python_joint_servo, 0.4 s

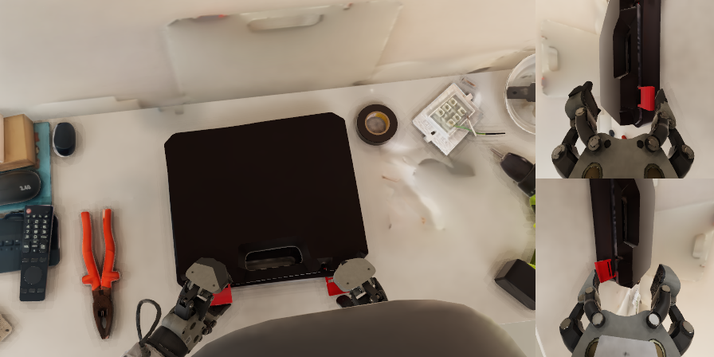R joints 68 35 -133 -123 -146 10 23, 246 -102 83, 77 50 -40, 46 0 89, 94. L joints 32 -37 37 -115 123 38 -33, 264 83 78, 66 -66 -36, -47 1 -88, 96. Camera 189 20 1020, 24 -3 -97, -11 -99 0
right.servo_j([1.191, 0.619, -2.325, -2.153, -2.549, 0.177, 0.409])
right.gripper.move(0.094)
left.servo_j([0.553, -0.642, 0.653, -2.000, 2.147, 0.668, -0.584])
left.gripper.move(0.096)

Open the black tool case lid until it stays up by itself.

right.servo_j([1.127, 0.401, -2.295, -2.108, -2.414, 0.388, 0.146])
left.servo_j([0.423, -0.469, 0.649, -2.123, 2.078, 0.603, -0.321])
left.gripper.move(0.095)
